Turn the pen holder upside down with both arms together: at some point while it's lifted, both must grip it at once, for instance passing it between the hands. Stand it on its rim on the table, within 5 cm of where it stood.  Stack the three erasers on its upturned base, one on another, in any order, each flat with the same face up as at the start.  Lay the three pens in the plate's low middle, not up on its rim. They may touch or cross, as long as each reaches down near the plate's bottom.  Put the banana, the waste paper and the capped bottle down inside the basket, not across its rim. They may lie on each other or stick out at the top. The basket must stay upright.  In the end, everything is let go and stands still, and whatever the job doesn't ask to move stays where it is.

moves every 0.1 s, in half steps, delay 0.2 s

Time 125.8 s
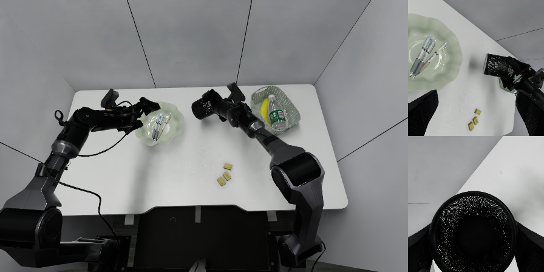C564 R503692377464566566557571460080 L449668350558567546568429517099

R501454485486522542500 L550486520474498462500
R502456483484522541500 L551484519473500464500
R501458480484522541500 L552486517473500464500
R499460479481522542500 L549486518473502464500
R500460478480520544500 L552486517472502466500
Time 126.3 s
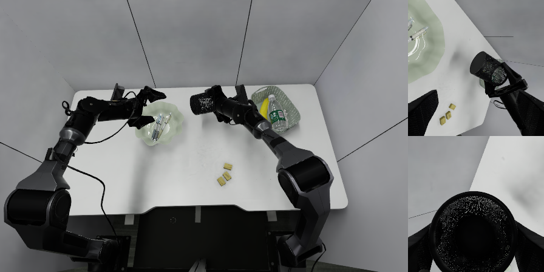C564 R503686375457562566529578445080 L456667356570559540549419532099

R500462478479520543500 L553486515470504465500
R498462477479520543500 L556488512470504467500
R498462477480518541500 L555490510471506468500
R496470480485514530500 L545492504478506476500
R496474480488510523500 L539492502483506480500
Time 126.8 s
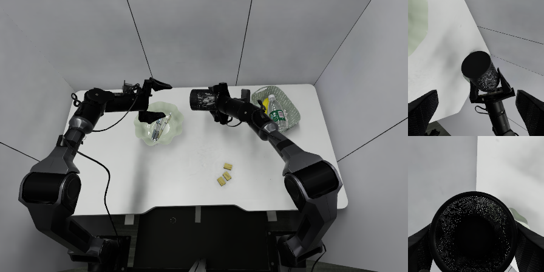C564 R502680372450558565499574433080 L464665361580549533530418548099

R496476480490506520500 L536492500487506485500
R495478479489506517500 L536492500488506488500
R494478481492504516500 L534492499490508488500
R495478482493504514500 L532494498490508488500
R495480482494504513500 L532494498490508488500
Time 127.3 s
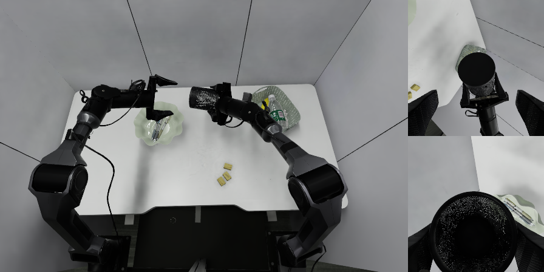C564 R502677370447556564484568428080 L469665363585544529522420556099

R494480481494504513500 L532494498490506488500
R495482484495502511500 L527492495491506491500
R496484487496500507500 L521492493495506493500
R496486489 L516494490496506494500
R496488489 L516494490497508496500
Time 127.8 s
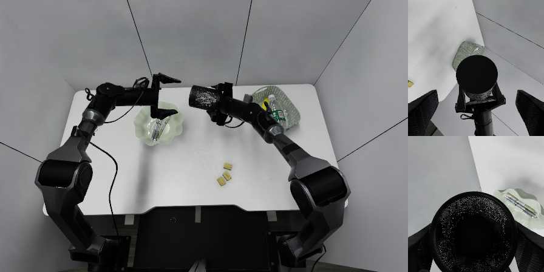C564 R501675368446555564478564426080 L472665365587542527519422560099

R496486489 L514494489497508496500
R496486489 L514496489497508496500
R496488489 L514496489497506496500
R496488489 L514496489497506496500
R496488489 L514496489497506496500
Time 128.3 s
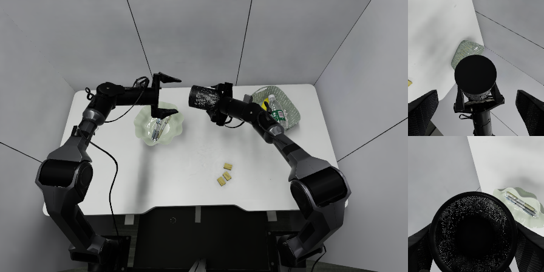C564 R501675368446555564477563426080 L473665365587541527518422560099

R496488491 L514496489497506496500
R496488491 L514496489497506496500
R496488491 L514496489497506496500
R497488492 L512496490497506496500
R497488492 L507498495
R496488491
R496488491
R496488491
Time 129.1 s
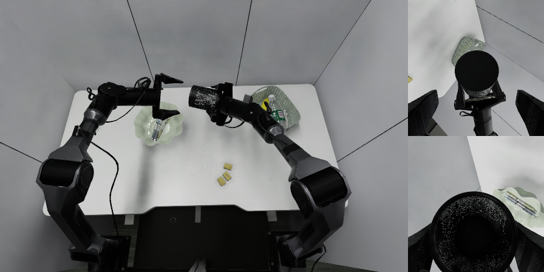C564 R501675368446555563477563426080 L474665363588540524519423561099

R497488492
R496488491 L524512510
R496488491 L546526520
R496488491 L549530522
R497488492 L548528524
R497488492 L541522525
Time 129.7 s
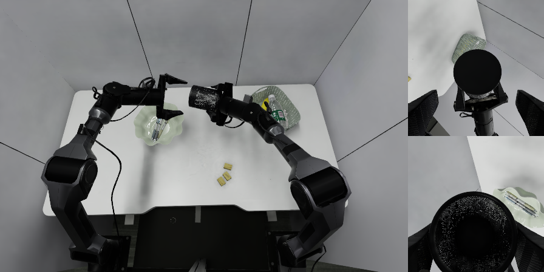C564 R501675368446555563477563426080 L480668364589540521520423561099

R497488492 L537516525503496499500
R496488491 L529512519
R496488491 L523510516
R497490492 L517510515
R499492493 L517508515
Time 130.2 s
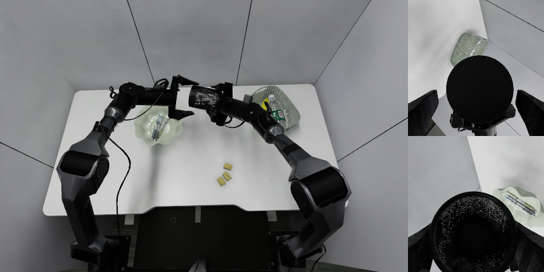C564 R501674368446555563477563426080 L487672367590540520520423561099

R497492492 L515506514
R497492492 L512506512
R496494494 L512504512
R496494494 L512506512
R496494494 L509504513
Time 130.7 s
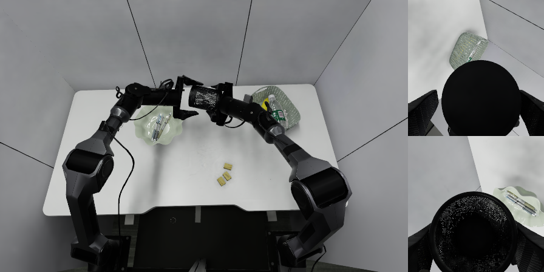C564 R501674368446555563477563426080 L491673368590539521520423561099

R498494495 L505502512
R498494495 L502500510
R498494495 L498500508
R496494494 L498500508
R496494494 L498502508
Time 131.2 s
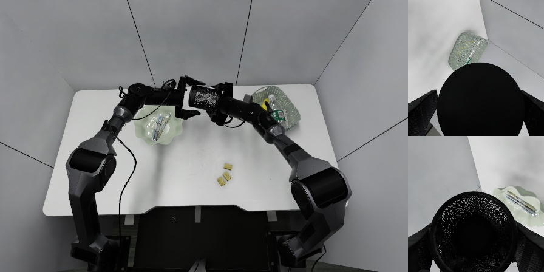C564 R501674368445555563477563426080 L493674368590539521520423561099

R498494495 L498500508
R498494495 L498500508
R498494495 L498500508
R498496495 L498500508
R498496495 L498500508
R498496495 L497500505
R500494496 L498500504
R500494496
R500496496
R498496495
